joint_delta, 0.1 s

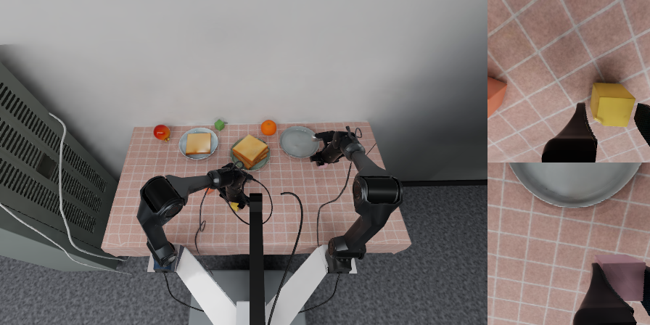R joints -2 98 -65 6 48 -17, 351 -293 84, 21 6 -98, 21 -98 -2, 31. L joints -51 102 -60 2 53 -22, 197 64 37, -2 1 -100, -53 -85 1, 53. Camera -194 10 976, 52 2 -85, 0 -100 -2

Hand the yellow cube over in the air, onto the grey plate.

R533571406479524560495 L497510507505476499501
